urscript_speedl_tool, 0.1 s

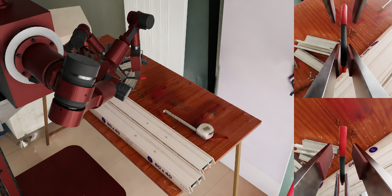R -42 770 1160, 6 100 -1, 2 -1 -100, 34. L -114 776 1160, 56 83 0, 1 0 -100, 11. Camera 873, 0 62 79, 100 0 0

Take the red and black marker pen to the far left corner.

speedl(in_tool([0.012, -0.070, -0.050, 0.23, 0.18, -1.28]), a=5) # right
rq_move(141) # right
speedl(in_tool([-0.028, -0.133, -0.018, 0.15, 0.00, -0.20]), a=5) # left
rq_move(255) # left
